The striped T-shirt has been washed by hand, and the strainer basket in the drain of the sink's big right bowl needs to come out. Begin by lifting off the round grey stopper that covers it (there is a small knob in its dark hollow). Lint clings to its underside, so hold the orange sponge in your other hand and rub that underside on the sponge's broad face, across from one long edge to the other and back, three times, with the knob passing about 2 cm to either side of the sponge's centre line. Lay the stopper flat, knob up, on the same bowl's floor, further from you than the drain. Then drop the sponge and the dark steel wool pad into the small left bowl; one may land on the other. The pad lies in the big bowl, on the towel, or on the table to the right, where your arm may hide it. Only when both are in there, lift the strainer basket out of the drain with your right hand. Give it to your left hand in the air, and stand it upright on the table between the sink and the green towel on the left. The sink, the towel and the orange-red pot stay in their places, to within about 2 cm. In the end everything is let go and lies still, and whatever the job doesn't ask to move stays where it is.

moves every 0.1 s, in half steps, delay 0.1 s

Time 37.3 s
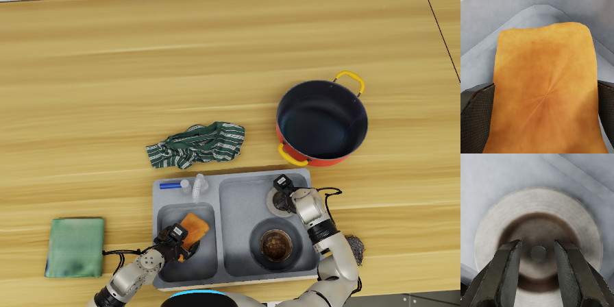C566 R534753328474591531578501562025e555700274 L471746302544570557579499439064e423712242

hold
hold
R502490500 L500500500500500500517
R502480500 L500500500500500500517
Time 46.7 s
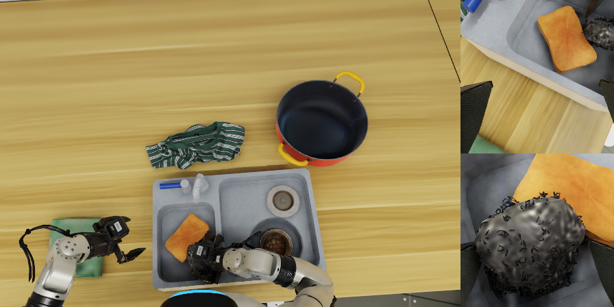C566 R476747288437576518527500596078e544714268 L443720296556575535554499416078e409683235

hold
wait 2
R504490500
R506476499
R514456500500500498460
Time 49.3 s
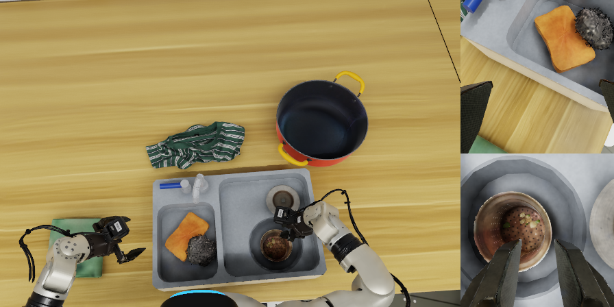C566 R531747304457590499527513595025e567687265 L443720296556575535554499416078e409683235

R495492511
R499496508
R498498504
hold
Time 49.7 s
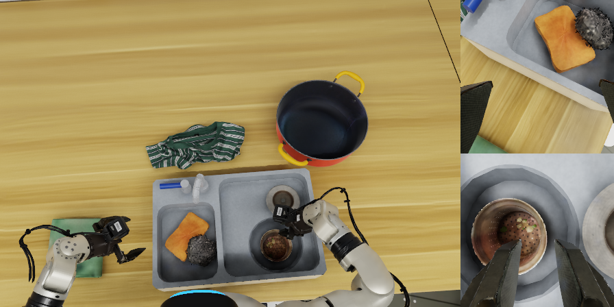C566 R530746305456590501526512596025e567687266 L443720296556575535554499416078e409683235

hold
hold
R498510500
R496522500
R494542503
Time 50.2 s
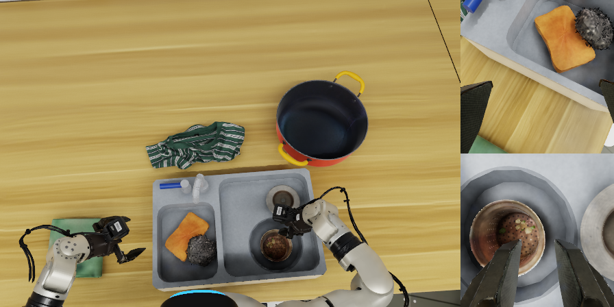C566 R530746306455590502526511596025e566688266 L443720296556575535554499416078e409683235

R496560498
R500560498
R504552498
R506534495
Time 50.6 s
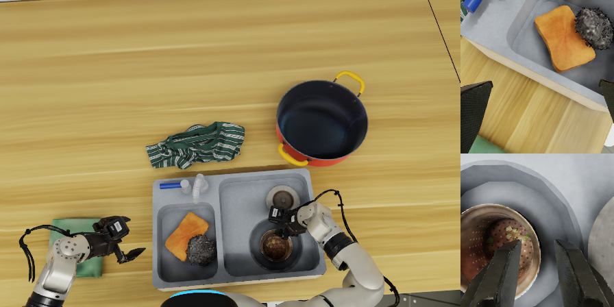C566 R528755307455589502526511596025e564693267 L443720296556575535554499416078e409683235

R505524493
R505514493
R501510492
R501506492498498498474
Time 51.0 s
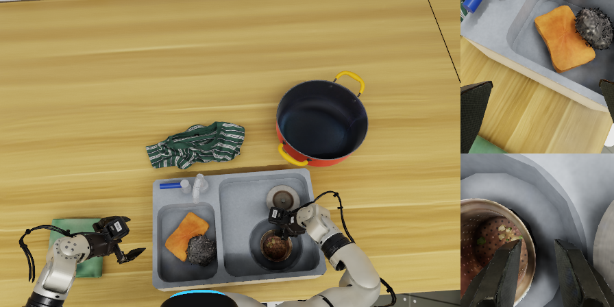C566 R529758307456590503526510596025e563695267 L443720296556575535554499416078e409683235

R501506492498498498474
R501506492498498498488
R501506494498500498493
R501506494498500498493
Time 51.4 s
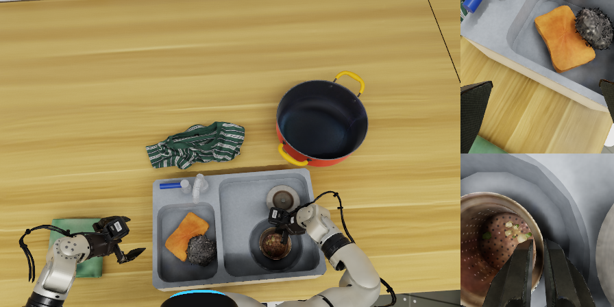C566 R529758307456590502525511596007e563695267 L443720296556575535554499416078e409683235

R501506494498500498493
R501498494 L512500499500504500460
R501490494 L524498497502506500460
R501466494 L556498494506514503467
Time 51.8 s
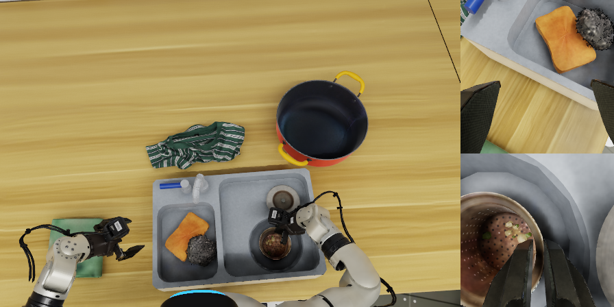C566 R529758307456590502525510596007e563695268 L443720296556575535554500416066e409683235

R500442498 L585498488508520503485
R486414504500498504494 L613498485509528505494
R472398505501496506494 L624504478509530505500
R446404506500490504494 L624510472505530508500
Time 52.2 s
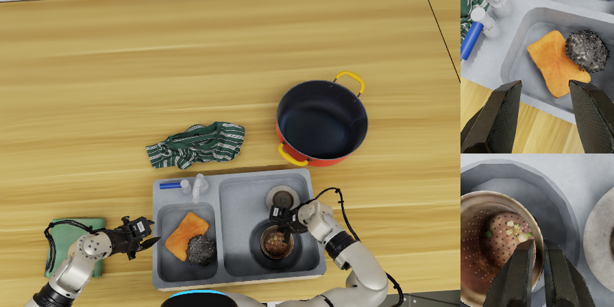C566 R529748307458591502525510596007e565690268 L457717298558573537542512410034e409684243

R424416507498486504494 L619520464501528508500
R402434509498482502494 L617522465501528510500
R392446508496480500494 L615524465502530514500
R398458505496480498494 L603520470502528516500e586514619
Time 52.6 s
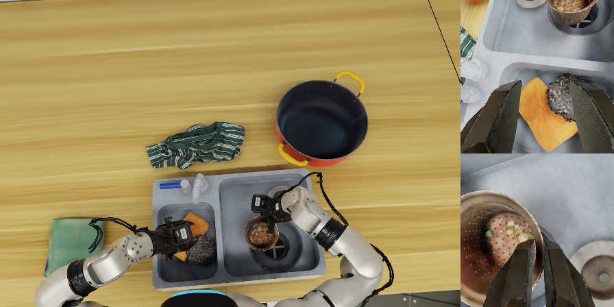C566 R514734310456590499515509598007e560685275 L481715295563571532525521406034e415690262

R412464506496484498494 L590520476504524518500e585492597
R440476507496490498494 L560520483502516514500
R460480506498494500494 L546516483499514508500
R483488506 L519510494499506506500
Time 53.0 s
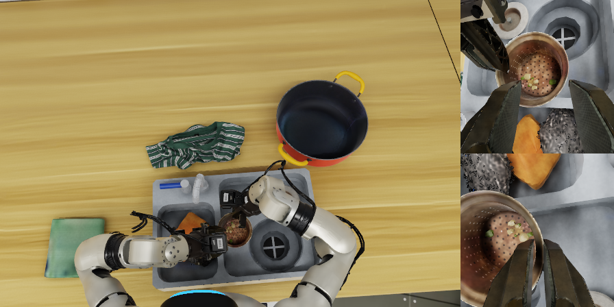C566 R499729310457590492504510599007e550685285 L496716292562573527510527404034e429691279

R491490505 L511504495e507488509
R496492504 L504504496e498488504
R496490504 L505502493
R494490503 L506500495
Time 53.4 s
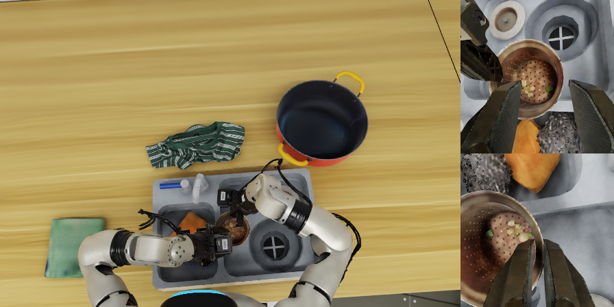C566 R498729310457590492504511599007e548684286 L498717292561575526508527404034e431690280

R494490503 L506500497
R496492502 L504500498
R496494502 L504500498
R496496502
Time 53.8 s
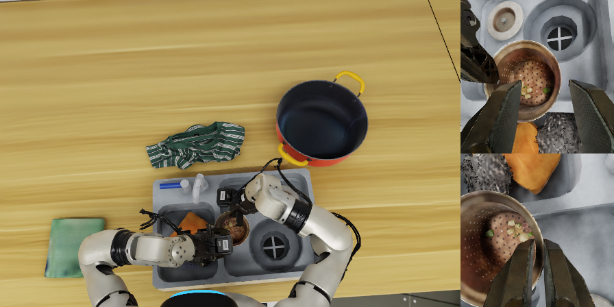C566 R497728311457590492504511599007e548684287 L498717291561575525507526404034e431690280

hold
hold
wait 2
L504506500502500500500
L506510501504500500500
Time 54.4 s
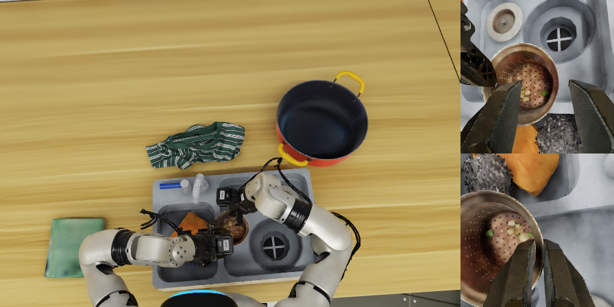C566 R497728311457590492504511599007e548684287 L498717291561575525507526404034e431690281

L514522502508500499500
L519532510512498499500e504512498
L521542508512498499500e506514497
L519548508510498499500
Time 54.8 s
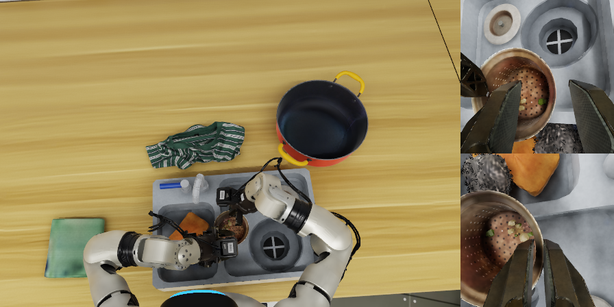C566 R497728311457590492504511599007e548684287 L501722291562574527507529404034e433693281

L515540508508498499500
L511530505
L504518504
L500512502
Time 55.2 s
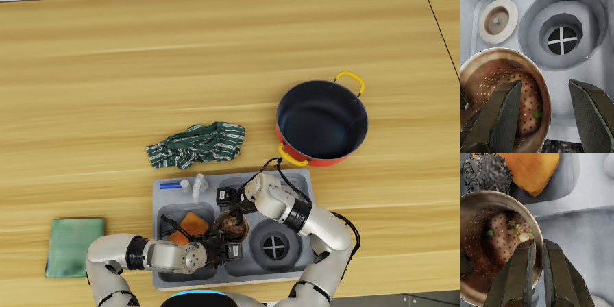C566 R497728311457590492504511599006e548684287 L503728292562573530508532406034e434695280

L500506502
hold
L498500502502500500466
L498500502502500500466
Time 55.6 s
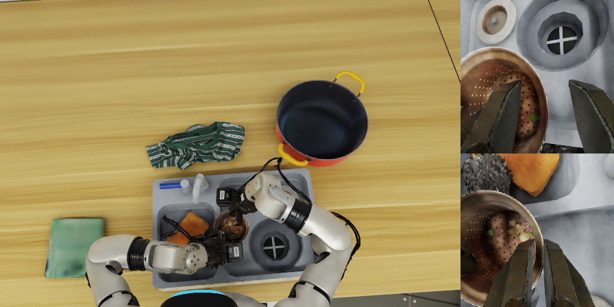C566 R497728311457590492504511599006e548684287 L504729292562573530507532406027e434696280

L498500502502500500480
L502500496498502498492
L503500494498502498493
L503500494498502498493
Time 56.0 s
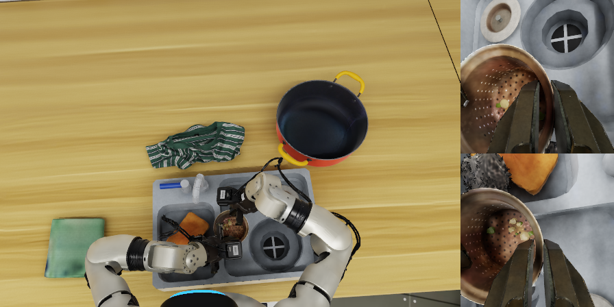C566 R498728311457590492505511599006e548684287 L503729293561572532509534406008e433696279

L502500496
L502500496
L502500496
L502500496
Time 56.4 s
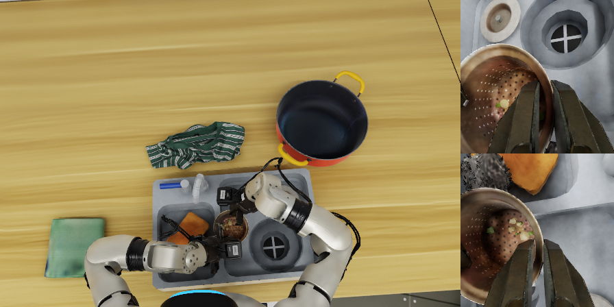C566 R498728311457590492505511599006e548684287 L503729293561572532509534406008e433696279

L502500496
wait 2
R500498500500498500524
R500498500500500500524
R504500500498502498517 L500500504502498500494
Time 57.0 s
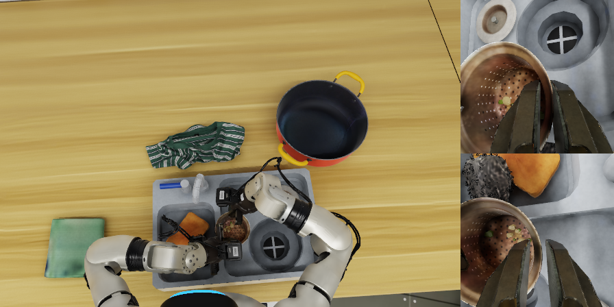C566 R496727311456589492502510599019e548684287 L504729291563573529507532405007e433696279

R508506501498506496500 L495500513504496502494
R506504501 L495500511504496502494
R504504502 L495500507
L495500507
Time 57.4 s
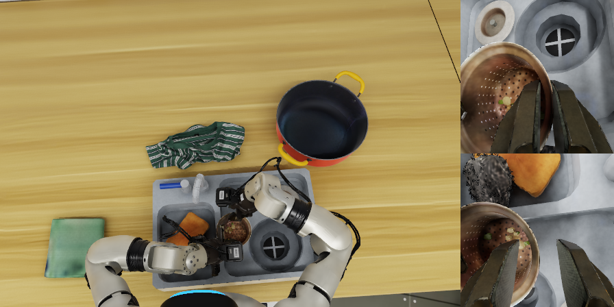C566 R497727311457590492503510599029e548684287 L504729291563572529507532405007e433696279

R502492500
R504480500
R510460501500504502540
R518446502503508506540
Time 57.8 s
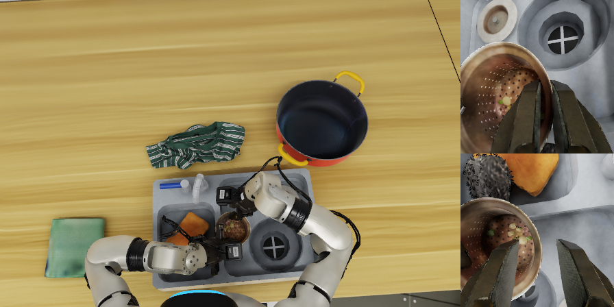C566 R497726311457590492504510599035e549683286 L503730292562572530508533406007e433696279

R539452504507522511537 L486496498498496500494
R555462506512534519518 L472494497498492500494
R578484509519550526507 L443490492498482500494
R590494512524562534500 L422486489498476500494
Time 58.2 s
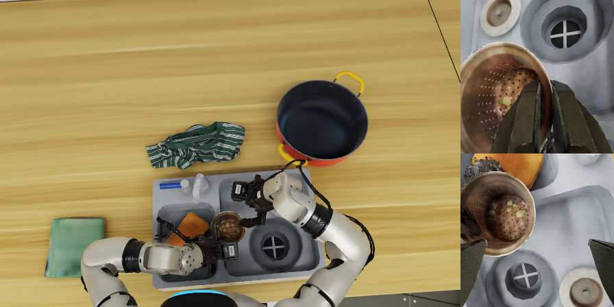C566 R506720312451587504520508598078e556682280 L500729292560573533512533406007e429695276

R586494514528560531500 L392484486498468500494
R573482522531552529500 L375484494494464499495
R539474522524530519500 L421486493498478496495e437346445
R516476516515512510500 L484484486503496492495e488362497
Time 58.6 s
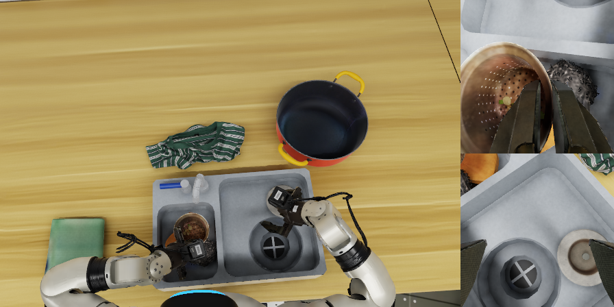C566 R522722313444576532553504585079e567689263 L478727293548576544531532411006e415686264

R511482511511508505500 L469502473495490489495
R523498504507512505500 L397534463479468496495
R518502502504510504500 L363524477486460498495
R508496503504504502500 L369518481488466497495
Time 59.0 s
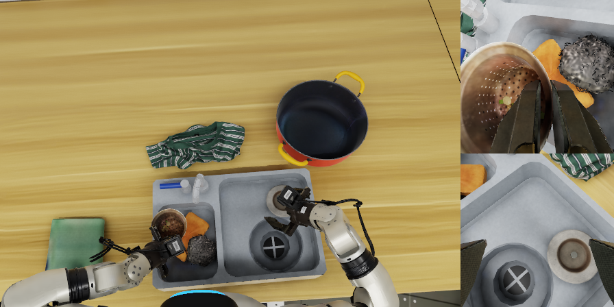C566 R525720315443572540559502581079e569690258 L468725295544573552542534416006e412666255

R502496502 L379530498492468501495
L388544509494468501495
L415576514494472501495
L428596518496472502495
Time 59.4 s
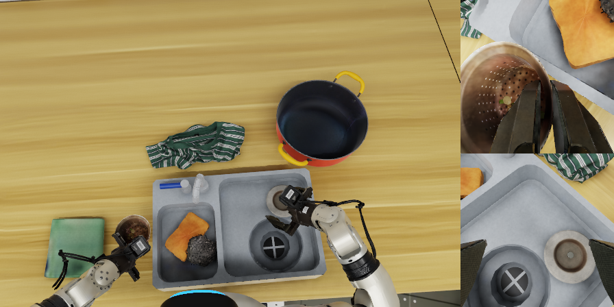C566 R525719315443571542560501580079e569690257 L444730294532575557562529427006e411666239

L453610513498480502495
L465606508500482502495
L476592505500486502495
L478580504502490502495e506564538
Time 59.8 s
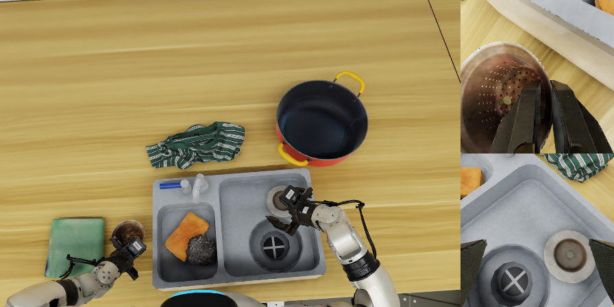C566 R526719315443571542560501580079e569690257 L439749296527577558568528432006e410673253

L480556502502494502495e506548515
L485536508
L491512513
L492512501
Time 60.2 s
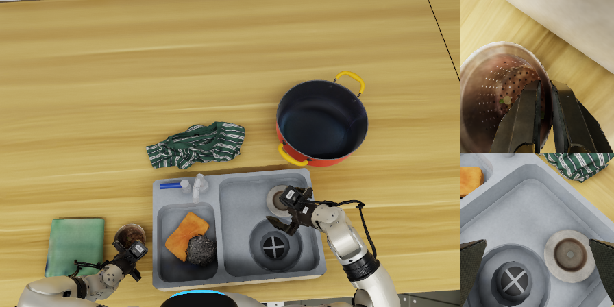C566 R526719315443571542560501580079e569690257 L437758296525576560570529434006e411681257

L493510495
L495510492
L495508491
L495508491
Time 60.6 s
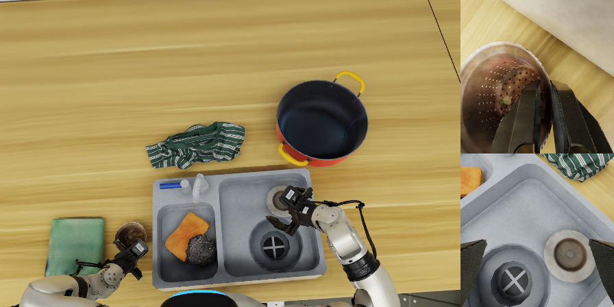C566 R526719315443571542560501580079e569690257 L438759297526575561570529435006e411682258

L495508491
L493508491
L495508491
L495508491
L497506490
L497506492
L497506494
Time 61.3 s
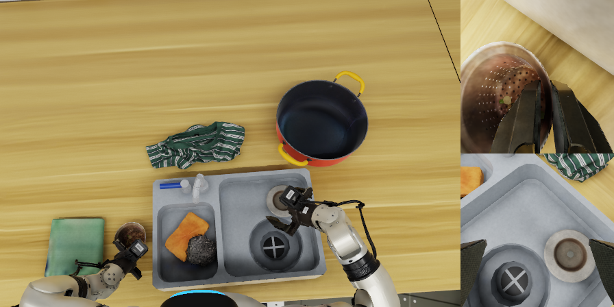C566 R526719315443571542560501580079e569690257 L437759297525575561570529435006e411682258

L498504496
L500504496
L500502496
L500502496
L500502496
L500502496
hold
L500502498498500502514
hold
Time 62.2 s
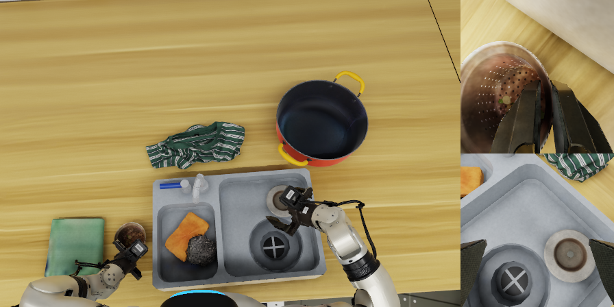C566 R526719315443571542560501580079e569690257 L437759297525576560570529434007e411682258

L501496506
L508486517508498495493
L508488517508498495492
L506490513506498497494
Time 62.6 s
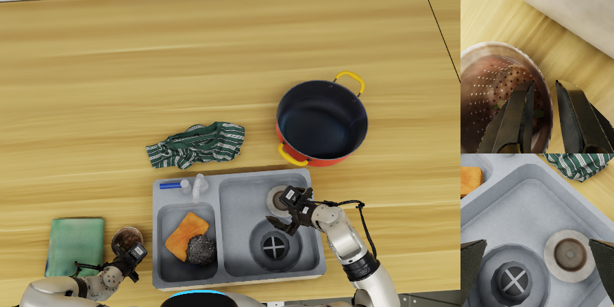C566 R526719315443571542560501580079e569690257 L436761295524578558569529433013e411682258

L503494508
L500498504
hold
L498498502500500500520
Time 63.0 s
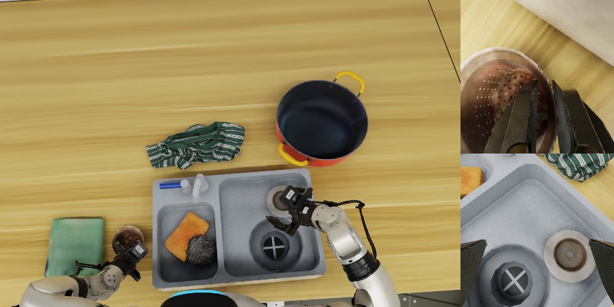C566 R526719315443571542560501580079e569690257 L437760296524577560570529434010e411682258

L500500502500500500520
L500500500500500500513
hold
hold
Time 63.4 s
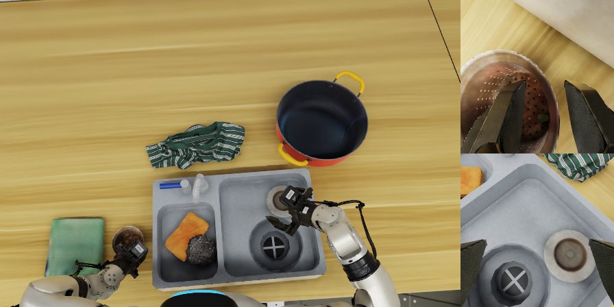C566 R526719315443571542560501580079e569690257 L437760296524577560570529434028e411682258

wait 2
L498492496
L498482496
L497458492500500496540
L496444486497498494540
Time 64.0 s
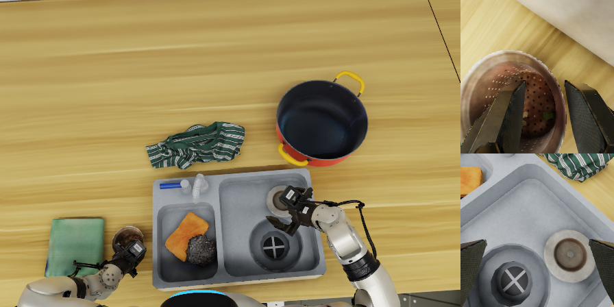C566 R526719315443571542560501580079e569690257 L436757297523576561571530436035e411680256

L492424481496488480538
L491414477494480466520
L486416481495470454509
L490424487496468448500
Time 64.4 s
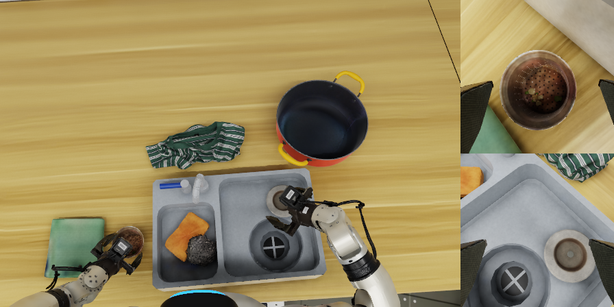C566 R526719315443571542560501580079e569690257 L431743294525574563580521444078e410670245

L495446494497476458500
L498460500499482472500
L504480502498492484500
L504490502499498492500
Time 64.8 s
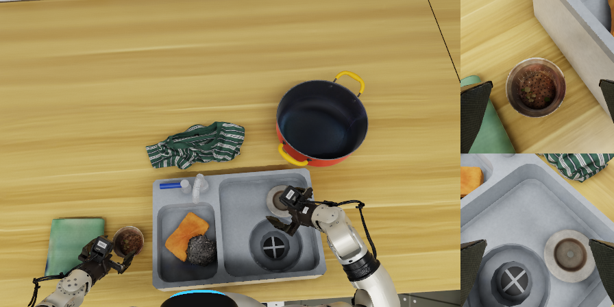C566 R526719315443571542560501580079e569690257 L429734293530569566590502457078e411665236

L504498500
hold
hold
hold
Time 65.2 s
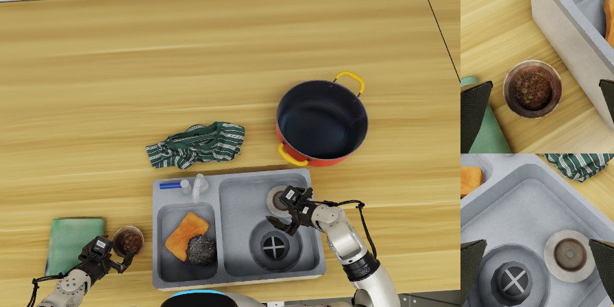C566 R526719315443571542560501580079e569690257 L429733293532568566590499457078e411665236

hold
hold
hold
hold
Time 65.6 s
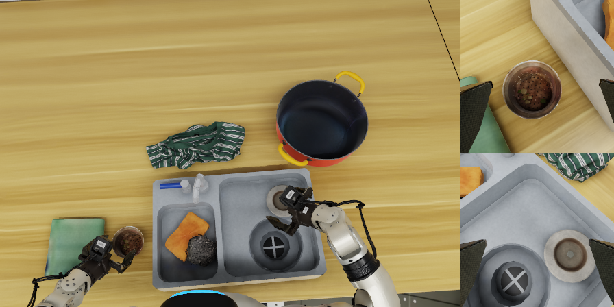C566 R526719315443571542560501580079e569690257 L430733293532568566590499457078e411665236

hold
hold
hold
hold
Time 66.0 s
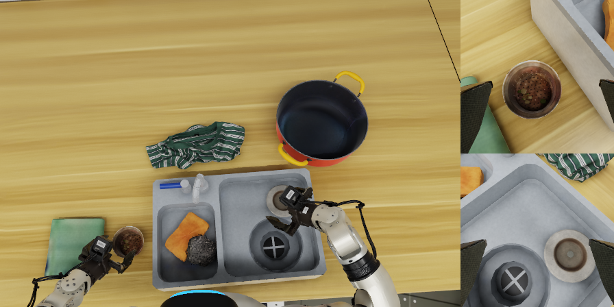C566 R526719315443571542560501580079e569690257 L430733293532568566590499457078e411665236

hold
hold
hold
hold
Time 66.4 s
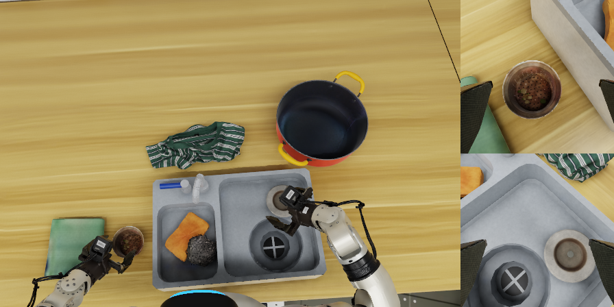C566 R526719315443571542560501580079e569690257 L430733293532568566590499457078e411665236

done
